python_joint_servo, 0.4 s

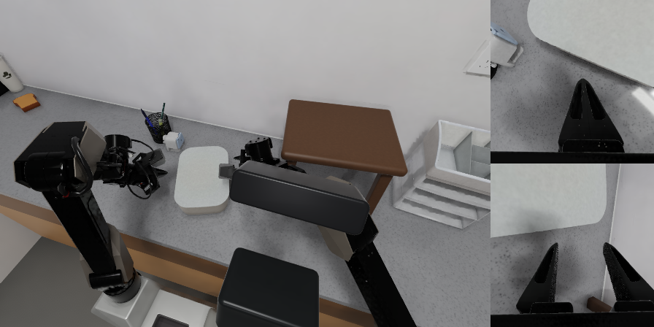R joints 50 146 -118 4 0 -70, 401 168 112, 42 68 -60, 70 17 69, 53. L joints 26 98 -29 -15 -37 62, 311 391 98, 64 -29 -71, -64 -71 -29, 0. Camera -46 -6 733, 59 19 -78, 30 -95 0
right.servo_j([0.868, 2.551, -2.062, 0.073, 0.006, -1.220])
right.gripper.move(0.053)
left.servo_j([0.452, 1.709, -0.514, -0.267, -0.644, 1.088])
left.gripper.move(0.000)

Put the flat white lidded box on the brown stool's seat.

right.servo_j([0.873, 2.590, -2.101, 0.079, 0.015, -1.244])
right.gripper.move(0.052)
